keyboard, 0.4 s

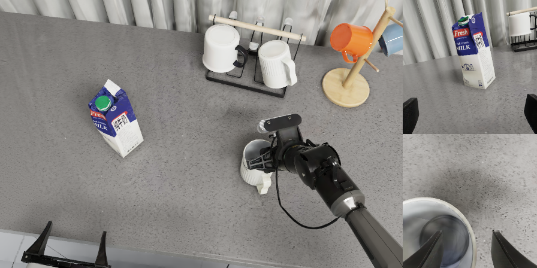R 181 782 384, -15 85 50, 96 1 27, 44. L -232 746 191, 13 1 99, 98 17 -13, 100. Camera 866, 1 87 49, 100 -2 0

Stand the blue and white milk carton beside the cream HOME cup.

R> r20
